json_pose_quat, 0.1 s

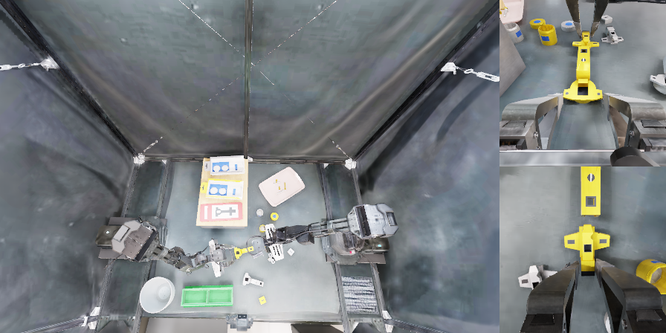R -28 -97 29, -9 37 -92, 96 27 2, 14. L -63 44 18, 24 -82 -51, -96 -28 -1, 49. Camera -164 1 1135, 44 -2 -90, 1 -100 3
{"right": {"position": [-0.028, -0.097, 0.029], "rotation": [0.149, -0.590, -0.784, -0.124], "gripper": 0.014}, "left": {"position": [-0.063, 0.044, 0.018], "rotation": [0.293, 0.696, -0.523, 0.396], "gripper": 0.049}}

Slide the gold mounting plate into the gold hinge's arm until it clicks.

{"right": {"position": [-0.026, -0.095, 0.030], "rotation": [0.150, -0.591, -0.783, -0.127], "gripper": 0.000}, "left": {"position": [-0.063, 0.045, 0.018], "rotation": [0.292, 0.696, -0.524, 0.395], "gripper": 0.007}}
